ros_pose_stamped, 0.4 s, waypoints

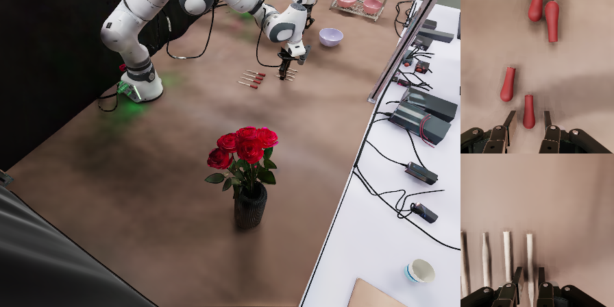R 531 -80 15, -1 0 -100, 9 -100 0, 21. L 446 365 15, 0 0 -100, -100 7 0, 36. Camera 847 -1140 869, -29 48 -83, 86 51 0
right_pose: {position: {x: 0.5306, y: -0.0795, z: 0.0153}, orientation: {x: -0.999, y: -0.045, z: 0.005, w: 0.001}}
right_gripper: {position: 0.0209}
left_pose: {position: {x: 0.4456, y: 0.3653, z: 0.0154}, orientation: {x: -0.680, y: 0.733, z: 0.001, w: 0.001}}
left_gripper: {position: 0.0362}

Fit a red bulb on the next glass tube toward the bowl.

right_pose: {position: {x: 0.5314, y: -0.0795, z: 0.0136}, orientation: {x: -0.999, y: -0.045, z: 0.003, w: -0.002}}
right_gripper: {position: 0.0001}
left_pose: {position: {x: 0.4454, y: 0.3639, z: 0.0154}, orientation: {x: -0.680, y: 0.733, z: 0.001, w: -0.003}}
left_gripper: {position: 0.0000}
